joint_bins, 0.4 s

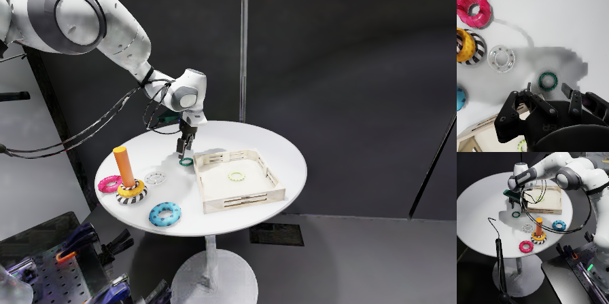R joints 14 44 6 -91 12 131 68, 626 252 56, -14 18 -97, 83 55 -2, 80. Camera 183 -488 530, 60 64 -49, 72 -69 -1

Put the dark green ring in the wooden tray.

128 128 128 127 128 130 128 231
